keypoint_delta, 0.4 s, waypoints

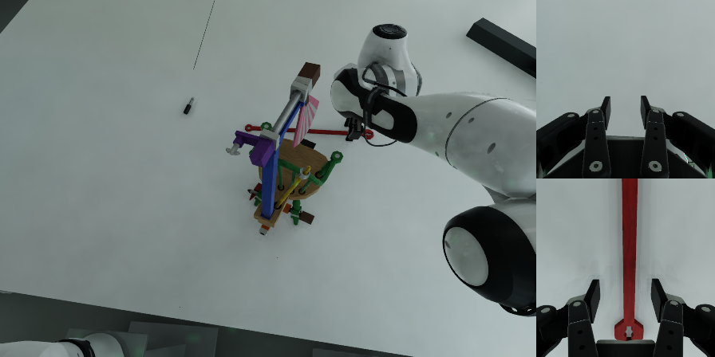R 259 738 538, 1 100 -3, 6 2 100, 53. L -578 446 354, 0 100 0, 100 0 -9, 39. Camera 756, 1 89 45, 100 -1 0

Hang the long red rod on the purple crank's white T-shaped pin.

R500504501499501501500498510 L500500500496500500504500500
